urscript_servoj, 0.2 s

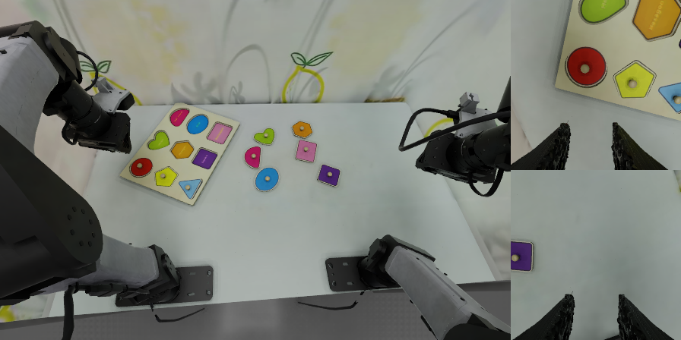R joints -29 55 60 -73 -2 -7, 179 -318 183, 34 -14 -93, -38 -93 0, 33. L joints 20 89 76 -72 3 29, 275 322 138, 10 -1 -99, -17 -99 0, 33. Camera -29 58 578, 47 -6 -88, -6 -100 4
servoj([-0.5002, 0.9676, 1.0507, -1.2746, -0.0421, -0.1164]) # right
rq_move(165) # right
servoj([0.3541, 1.5568, 1.3325, -1.2534, 0.0526, 0.5110]) # left
rq_move(165) # left

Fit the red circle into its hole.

rq_move(162) # right
servoj([0.3588, 1.5469, 1.3413, -1.2619, 0.0560, 0.5158]) # left
rq_move(164) # left
